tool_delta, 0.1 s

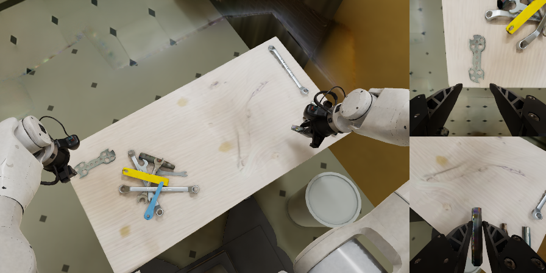R 310 903 332, -34 93 16, 38 -2 93, 19. L -403 884 215, 2 100 1, 52 0 -85, 56. Camera 972, 0 95 33, 100 0 0

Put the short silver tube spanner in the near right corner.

R455536503497501510481 L500500500500500500499
